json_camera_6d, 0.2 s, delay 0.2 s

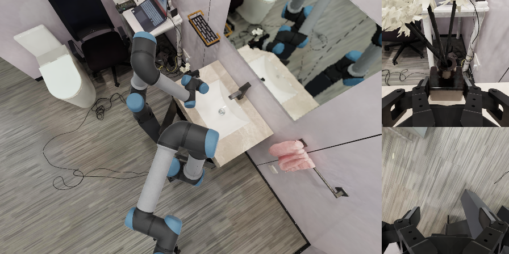R -116 587 911, 0 30 95, -81 -56 18, 85. L -22 -419 1439, -40 -53 75, 88 -46 14, 44. Camera 1848, 0 -30 -96
{"right": {"position": [-0.116, 0.587, 0.911], "rotation": [-0.583, 0.775, -0.243, -0.812, -0.555, 0.177], "gripper": 0.085}, "left": {"position": [-0.022, -0.419, 1.439], "rotation": [-0.266, -0.711, -0.651, 0.878, -0.458, 0.141], "gripper": 0.044}}

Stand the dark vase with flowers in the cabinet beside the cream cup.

{"right": {"position": [-0.116, 0.587, 0.911], "rotation": [-0.584, 0.775, -0.242, -0.812, -0.557, 0.176], "gripper": 0.085}, "left": {"position": [-0.022, -0.416, 1.436], "rotation": [-0.269, -0.713, -0.648, 0.878, -0.458, 0.139], "gripper": 0.024}}
